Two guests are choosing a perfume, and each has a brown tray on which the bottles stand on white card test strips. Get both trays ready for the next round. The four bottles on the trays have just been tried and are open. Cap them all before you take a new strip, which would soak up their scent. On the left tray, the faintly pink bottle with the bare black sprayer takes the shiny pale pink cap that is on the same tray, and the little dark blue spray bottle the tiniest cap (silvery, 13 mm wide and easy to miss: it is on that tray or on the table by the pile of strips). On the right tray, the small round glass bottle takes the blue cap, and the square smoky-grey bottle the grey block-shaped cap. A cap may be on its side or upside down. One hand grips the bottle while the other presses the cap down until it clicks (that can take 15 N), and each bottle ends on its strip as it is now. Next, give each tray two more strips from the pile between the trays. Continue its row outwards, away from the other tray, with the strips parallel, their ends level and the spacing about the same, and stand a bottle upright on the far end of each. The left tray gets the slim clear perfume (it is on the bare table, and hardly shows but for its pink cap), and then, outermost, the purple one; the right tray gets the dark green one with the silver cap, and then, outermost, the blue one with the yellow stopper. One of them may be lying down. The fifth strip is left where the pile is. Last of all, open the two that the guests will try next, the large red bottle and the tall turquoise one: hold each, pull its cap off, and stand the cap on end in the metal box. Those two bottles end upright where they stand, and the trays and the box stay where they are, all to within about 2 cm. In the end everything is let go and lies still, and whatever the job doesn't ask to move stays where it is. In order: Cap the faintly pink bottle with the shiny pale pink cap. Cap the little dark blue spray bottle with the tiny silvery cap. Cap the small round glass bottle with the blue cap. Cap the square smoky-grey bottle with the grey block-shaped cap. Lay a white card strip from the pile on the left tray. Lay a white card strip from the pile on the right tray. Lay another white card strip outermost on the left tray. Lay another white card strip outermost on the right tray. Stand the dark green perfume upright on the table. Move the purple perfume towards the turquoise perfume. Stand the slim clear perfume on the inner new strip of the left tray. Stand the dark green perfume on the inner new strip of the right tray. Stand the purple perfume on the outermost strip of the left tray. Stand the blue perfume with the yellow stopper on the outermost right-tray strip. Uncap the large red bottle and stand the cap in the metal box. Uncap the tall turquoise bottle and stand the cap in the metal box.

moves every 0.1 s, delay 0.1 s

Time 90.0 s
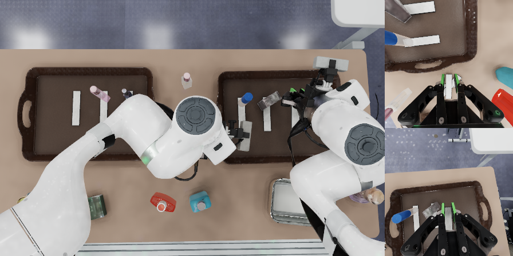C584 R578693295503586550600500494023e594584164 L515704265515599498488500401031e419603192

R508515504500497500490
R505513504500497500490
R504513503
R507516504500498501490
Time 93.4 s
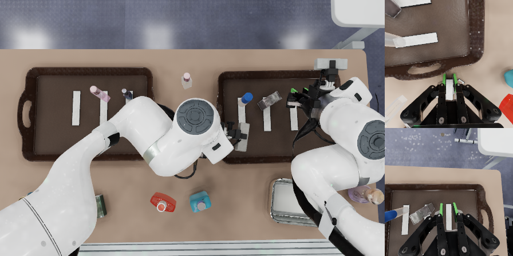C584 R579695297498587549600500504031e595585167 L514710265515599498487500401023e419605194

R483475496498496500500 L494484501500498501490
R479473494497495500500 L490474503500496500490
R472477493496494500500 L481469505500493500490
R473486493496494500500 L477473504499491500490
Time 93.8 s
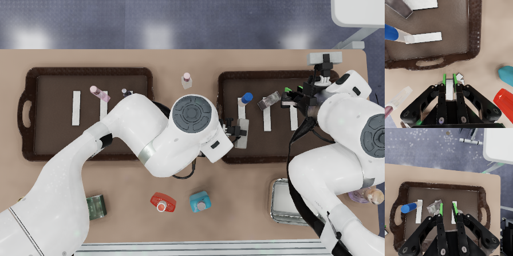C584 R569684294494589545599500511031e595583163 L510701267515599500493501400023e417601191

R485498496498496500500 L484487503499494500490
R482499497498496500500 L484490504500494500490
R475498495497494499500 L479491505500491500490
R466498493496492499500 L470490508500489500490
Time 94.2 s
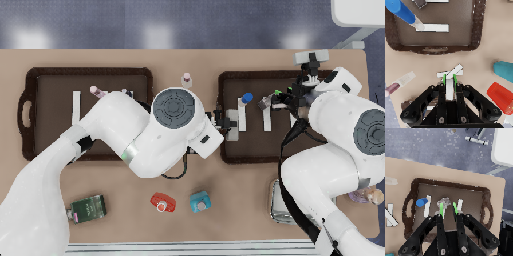C584 R561683292492591541598500519031e594583162 L502695269515599501506500400023e414596187

R468499494496493500500 L470492507500489500490
R471500495496493500500 L474496507500489500490
R470500494496493499500 L473495508500489499490
R468500494497493499500 L471494508500489499490
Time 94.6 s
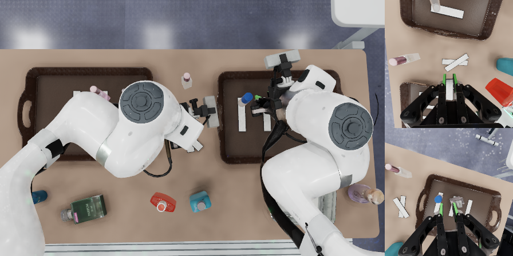C584 R547683289488593535595501530031e591584163 L490692273514599503523500403023e410591182

R469500494497493499500 L471494507500489500490
R470502494496493499500 L473494507500489500490
R470502494496493499500 L473494508500489500490
R471506495497493499500 L471495508500489500490
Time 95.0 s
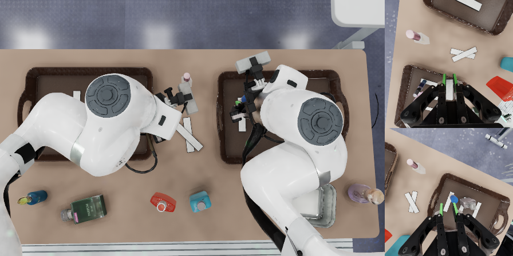C584 R534683286486595529592501540031e588585166 L477689277514599506539500408023e407588178

R472511495497494498500 L472495508500489500490
R473515495497494498500 L473494508500489500490
R472514496497494498500 L472494508500489500490
R473514496497494499500 L472494507500489500490
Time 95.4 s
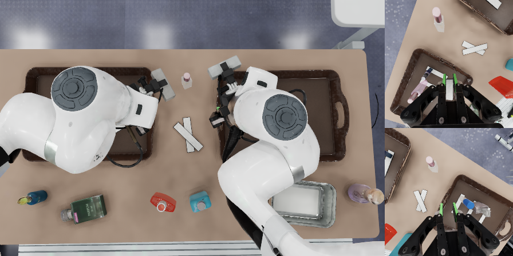C584 R522689283486596524587501549031e583589170 L465687281513599508554500416023e405586175

R473514496497494498500 L472494507500489500490
R473514495498493498500 L472494508500489500490
R473514495498493498500 L472495508500489500490
R474513495497494498500 L473495507500489500490
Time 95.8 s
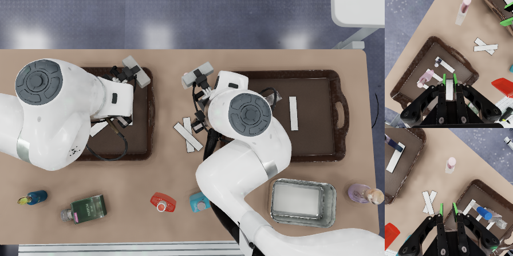C584 R510695280486597519582501557031e578593175 L453684285511599511568500426023e403585172

R474514496497494498500 L473494507500489500490
R472514496498494498500 L472494507500489500490
R472514495498494497500 L471495508499489500490
R474514496498494497500 L472498508499489500490
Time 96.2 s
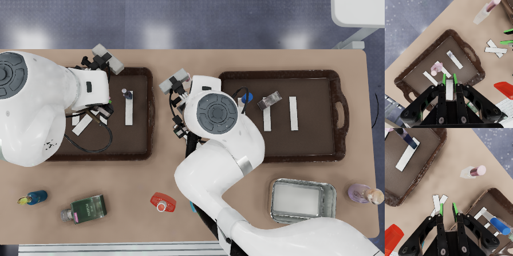C584 R499701277488598514576501565031e573598179 L441681288509599512579500439023e401584171

R474513497498494498500 L472500508500489500490
R479511497498495498500 L472501509500489500490
R484508498498496498500 L472502509500489500490
R492503500 L474508508500489500490
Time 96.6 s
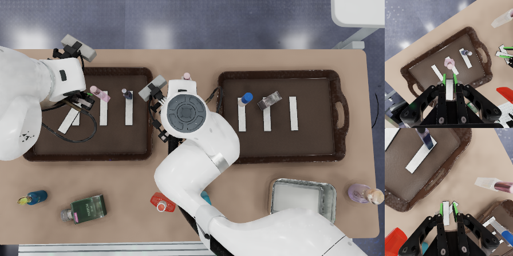C584 R490705275489599509571501571031e568603182 L428681292507599514589500454023e399584171

R499501502 L476514508500490500490
R502500501 L477520509500491500490
L477520509500491501490
L478520508500491501490
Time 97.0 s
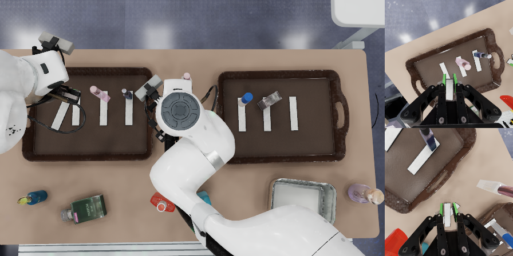C584 R489706275490599509571501571031e567605183 L418688295505599514595500467023e397585174

L479520508500491500490
L477521508500491500490
L476521509500491500490
L478520508500492501490
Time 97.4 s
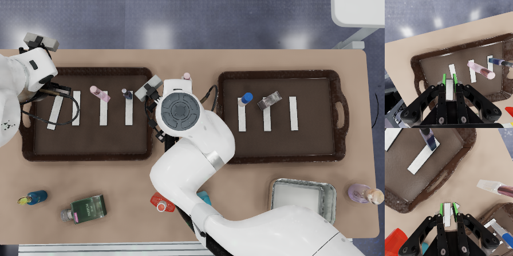C584 R490706275490599509571501571031e567605183 L408696298503599515598500481023e395588178

L480518508500492500490
L488512506500495500490
L490510505500496500490
L490510505500496501490
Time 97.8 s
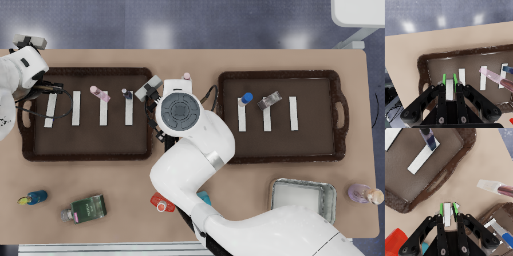C584 R490706275490599509571501571031e567605183 L402701300502599515600499490023e393590182

L487512505500496501490
L491511505500496500490
L497505503
L497504502
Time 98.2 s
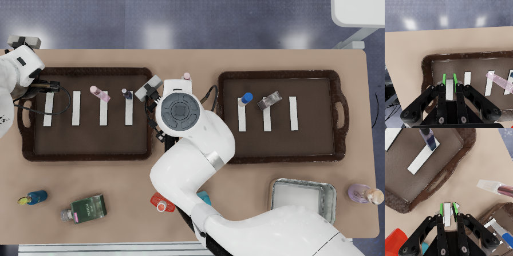C584 R490706275490599509571501571031e567605183 L397705301501599515600500496023e392592183

L497505502500499500490
L495507503500498500490
L496507503
L496507503500498500490
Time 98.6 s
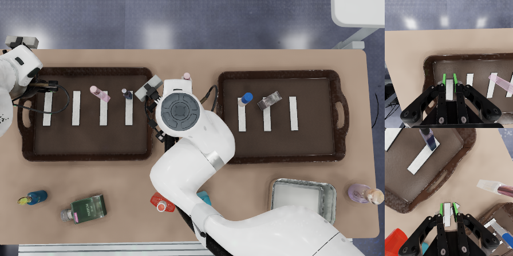C584 R490706275490599509571501571031e567605183 L395706302501599515600500498023e392592184

L496506502
L498504502
L500502501
hold
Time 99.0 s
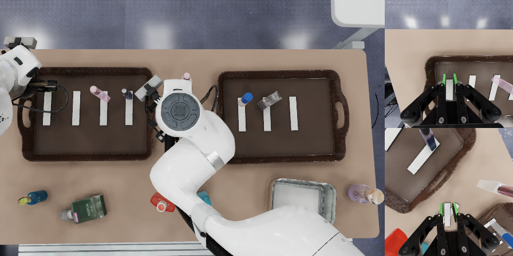C584 R489706275490599509571501571031e567605183 L394708302500599515600500499023e391593185

hold
hold
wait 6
R500508500 L500505501
R499516500 L500510501
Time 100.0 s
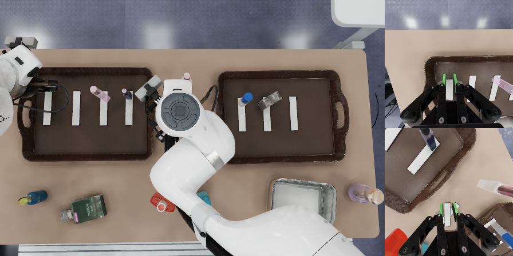C584 R490706275490599509571501571031e567605183 L394708302500599515600500499023e391593186

R499517501 L500511501
R499512501 L500506500
R499506501
R500507500
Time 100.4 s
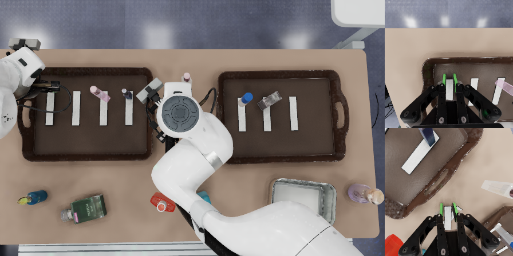C584 R489712275490599509571501571031e566606184 L394711303500599515600500499023e391594187

R499505501501500500469 L500499499500499500514
R500502501501500500469 L500499499500499500509
R500500501500500500472 L500500499500500501509
R500500500500500500478
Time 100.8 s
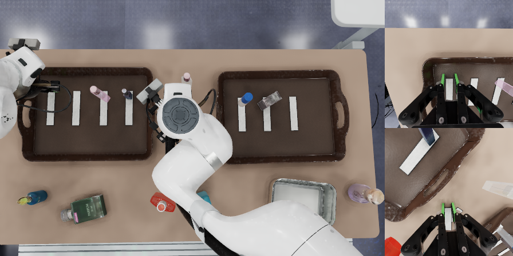C584 R489713275489599510571500571023e566607185 L394711303500599515600500499031e391594186

R500500500500500500478 L500485499
R500500500500500500478 L499470499
L500464498
R500496500 L504476490501504499540
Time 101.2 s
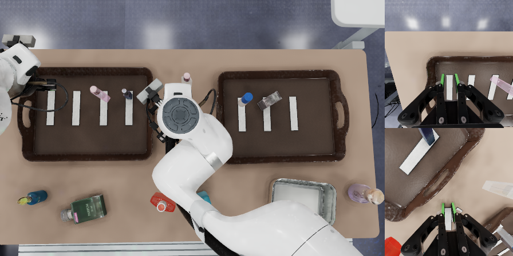C584 R489713275490599510571500571023e566606184 L394701302499599516600501500031e392591182

R500492500 L507488484503507499540
R506483501 L509494474505510499540
R511476502499502500490 L510496470506512499540
R520475503499504500490 L511500468507513498531
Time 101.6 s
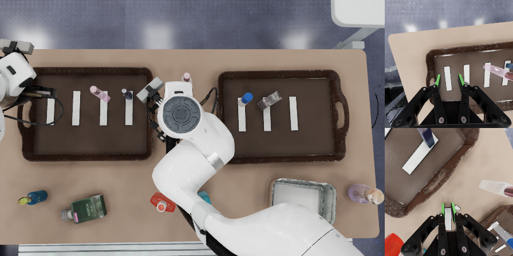C584 R491707276490599510571500570023e568604183 L398697293502598521599501485062e394585173

R525479503500505500490 L510500469507513498521
R527484504500505500490 L510499469507512498512
R525484504500505500490 L511498469506512498500
R525484505500505500490 L511499469506513497500
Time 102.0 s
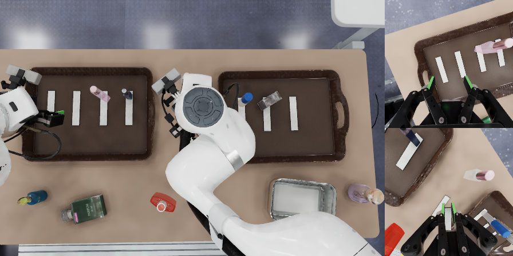C584 R502698278491599511577500564023e573598180 L402697281509595530594501467084e398580160

R527485504500505500490 L511498469506513497500
R528487504499505501490 L511498469507512496500
R529488504499506500490 L511498469507512496500
R528489505500506500490 L512498470506513496500
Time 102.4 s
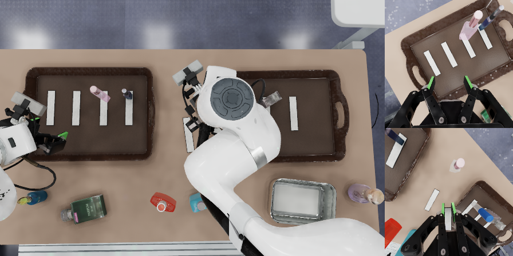C584 R514692280491599511582501558023e578594177 L406696268520591535587500450084e402577148

R528489504500505500490 L511498470506513496500
R528489504500505500490 L512498469505513495500
R529488505500505500490 L511498469506512495500
R528488505500506500490 L511497470505512495500
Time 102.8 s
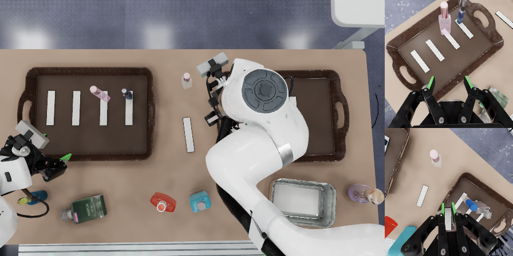C584 R526688283493599513586500551023e582591174 L410696255532587538576500435084e404576136

R528489505499506501490 L512498470505513495500
R529492505499506500490 L512498469505513495500
R529494505500505500490 L511497469505512494500
R529498505500505500490 L511497469504513494500
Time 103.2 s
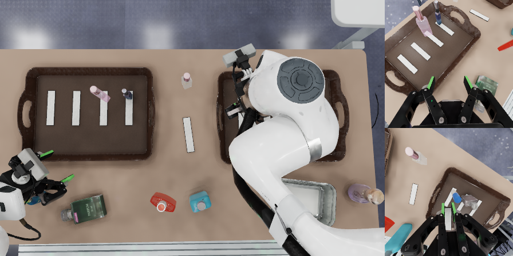C584 R539684285494599513590500543023e586589172 L415695242544582537563501422084e403576125

R530499505500506500490 L511497469504513494500
R531501507500506500490 L511499470504513494500
R530501506500506500490 L511501469504512494500
R530501505500506501490 L510503470503512494500
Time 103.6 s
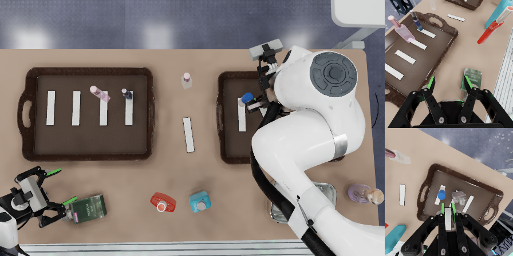C584 R552684288495599513594500535023e589588172 L420695229558576531547501412084e401578116

R530502506500506501490 L510506470503512494500
R530502506501506500490 L510508471502513494500
R529502506501505500490 L510509471502512494500
R529504506500505500490 L508507476502510495500
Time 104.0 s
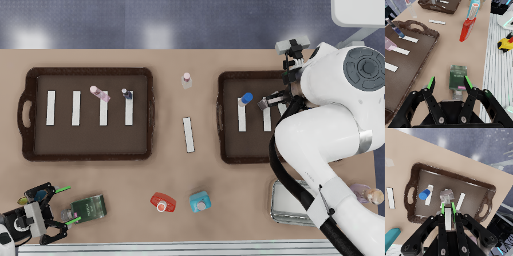C584 R565685290496599514597500526023e592588172 L424698217569569522530500405084e399579112

R529507506500506500490 L507506480502508496500
R527513506500505500490 L504502490501505498500e503499502
R525517506500505500490 L501500497e505499503
R524519506500505501490
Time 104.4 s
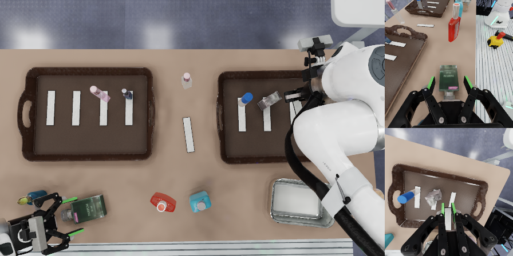C584 R577689292498599514598500518023e594588173 L426700211572567518523501403084e399579112

R524519507500505501490
R524519506500504500490
R524519506500504500490
R524518507501505500490
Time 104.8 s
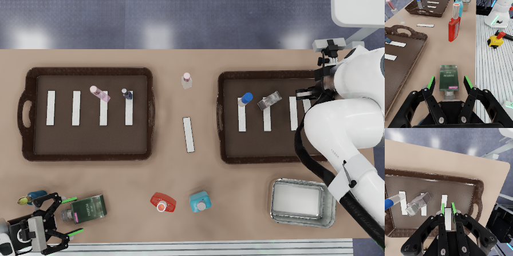C584 R588697295498599514599500510023e596590177 L426700211573566518523501403084e399579112

R523518506501505500490
R513511504
R510509503500502500490
R511508504500502501490
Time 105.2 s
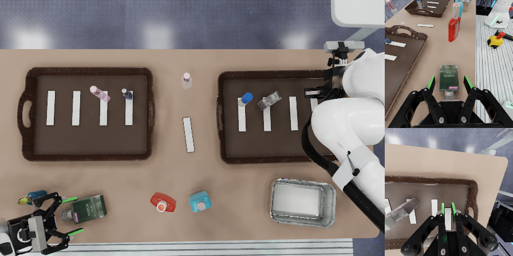C584 R595702296499599514600500505023e597592180 L426700211573566518523501403084e400579112

R514511504500503501490 Le506499503
R511510505 Le506499503
R506506503
R505505503500501500490
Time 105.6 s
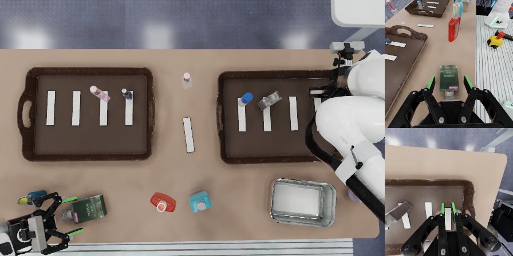C584 R599706297499599514600501503023e598593181 L426699211573566518523501403084e401579112

R505505503
R504506503
R504505503500501500490
R506505502
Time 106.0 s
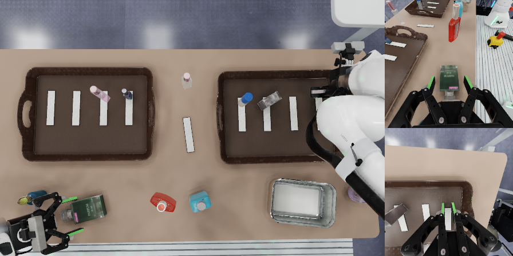C584 R602708297499599514600500501023e598594182 L426700211573566518523501403084e401579112

R503503502
R500501502
R499500502
hold
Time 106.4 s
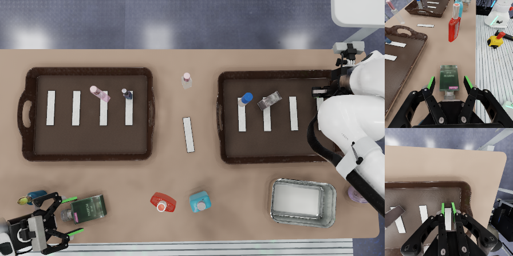C584 R602709298500599514600500501023e598595183 L426700211573566518523501403084e401578115

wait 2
R500506501 L500511501500499499500
R500511500 L500523501
R500511501 L500524502500499500500
R500507501 L501515503
L501507503
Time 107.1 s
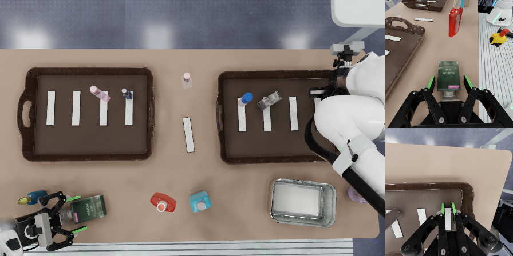C584 R603712298500599514600500501023e598596185 L426707212573566518524500403084e399576123

L500510500
R500500500500501500514 L500506501500499500460
R500500500500501500509 L501501502501499500460
R500500500500500500509 L501498502501500500460
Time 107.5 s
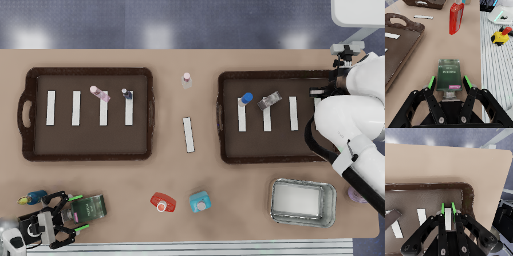C584 R603712298500599514600500500030e598596185 L426710212573566518525500403071e399576126

L501499500501500500460
R500485499 L500499500500500500460
R500470499 L500499500500500500460
R500463498 L500499500500500500460
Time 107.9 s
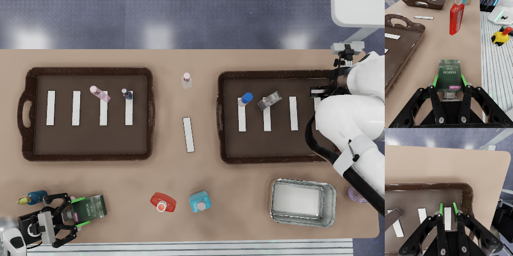C584 R602707298499599515600501500031e598594183 L426710212573566519524500403064e399576126

R504472490499500500534
R506483485499500499534
R509488475499500499531 L500496500
R509489470498501500521 L500492500
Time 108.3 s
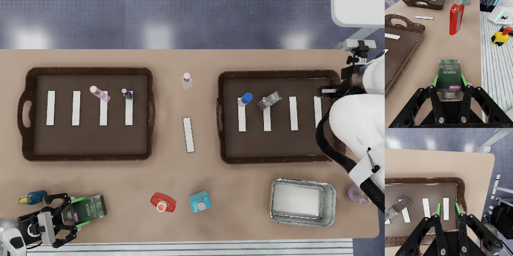C584 R604697293499599514600501500054e600589176 L426710212572567519525500403064e399576124

R510493467498501500511 L502487502499500503490
R511493470 L504486503498500506490
R510493469499500499500 L508488506497500512490
R510493469498500499500 L510492508496500517490
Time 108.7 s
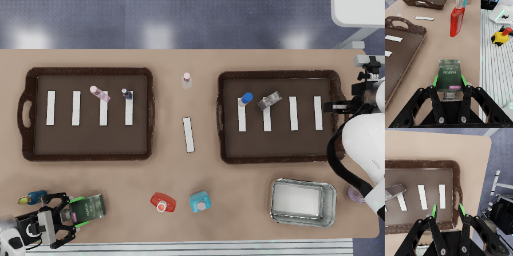C584 R608694281499599512600501499065e602584166 L427704213566573517524501403064e402578116

R510493469 L512493510495499519490e519506485
R510493470498500500500 L512493511495499518490e520504492
R511493468 L509494510495500518490
R511493469 L509494510495500519490
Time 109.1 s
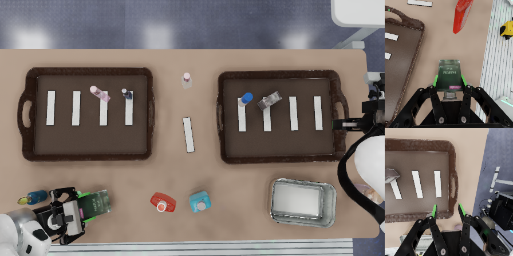C584 R613692268499600509600501499065e604580155 L432702217544589512524501403064e408580111

R510493469498500500500 L510493511494499519490
R510493469 L510494511494499519490
R510493469 L509495511494500518490
R510493468499500499500 L509496511495500518490
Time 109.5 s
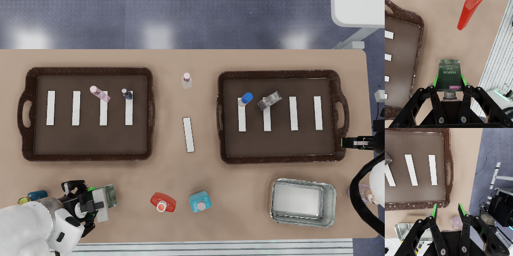C584 R617689256499600507600501499065e606578144 L436699221518598505525501403064e414580113

R510493467498500499500 L510496511495500518490
R510493470 L511496511494500519490
R511494470498500500500 L511497511494500518490
R510494468 L511497512494499518490
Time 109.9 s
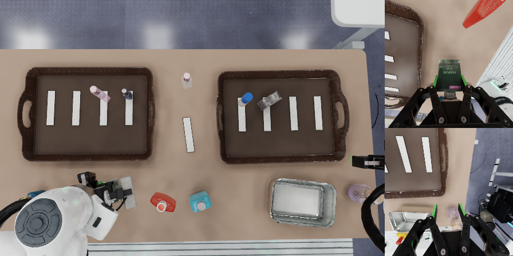C584 R621686244500600505600500499065e608577132 L440697225491600499525501403064e419579123

R510493469498500500500 L511498511494499518490
R510493469 L512498512494500519490
R510495471498500500500 L512498512495500517490
R508497475 L510499511496500514490
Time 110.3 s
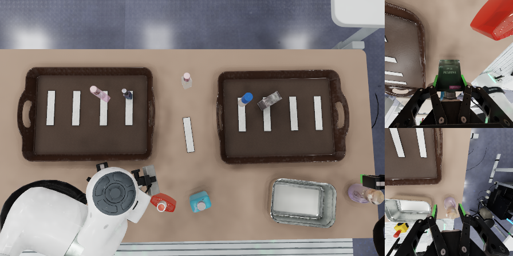C584 R625683232499600503600501499065e609578121 L444696228465593492525501403064e416579142

R506499480 L507499508496500510490
R505499484499500500500 L507499507496500510490
R505499486 L508499507497500510490
R504499489 L509498506498500510490e495518543
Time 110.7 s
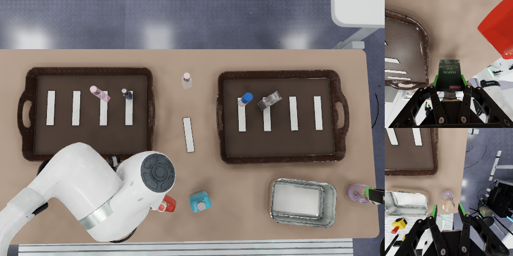C584 R627683225499600501600501499065e609579115 L447697231451586487525500403064e405582165

R503500490 L506498505498500507490e505513525
R502500493 L503497503498500504490
R501500497 L504500503498500504490
L504502504497500506490
